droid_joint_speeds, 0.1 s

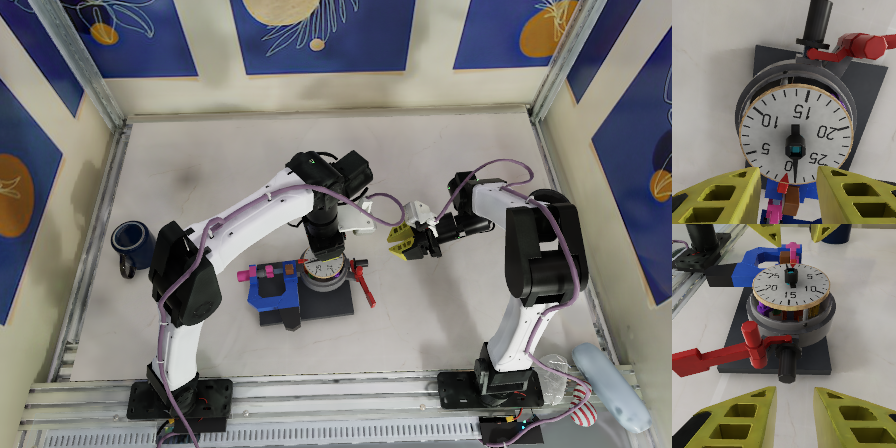R joints 4 104 61 -54 -69 -98, 274 -128 124, -12 93 -35, 99 13 -1, 17. L joints -49 114 108 -80 -1 26, 261 12 155, 4 -2 -100, -96 -27 -4, 28. Camera -175 -7 977, 51 0 -86, -3 -100 -1

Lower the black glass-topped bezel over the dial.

[0.00, 0.00, 0.00, 0.00, 0.00, 0.00, 0.82, 0.02, -0.01, -0.01, 0.02, 0.03, 0.04, 0.69]
